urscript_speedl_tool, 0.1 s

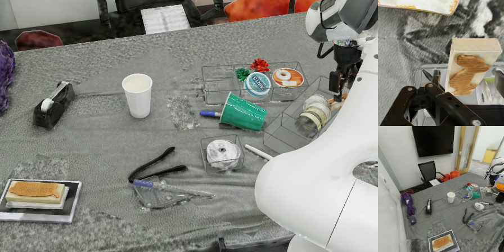R 454 833 963, 15 98 -17, -69 -2 -73, 70. Camera 924, 0 71 71, 100 0 0

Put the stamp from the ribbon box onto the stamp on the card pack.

speedl(in_tool([-0.001, 0.000, 0.022, 0.00, 0.00, 0.00]), a=5)
rq_move(40)
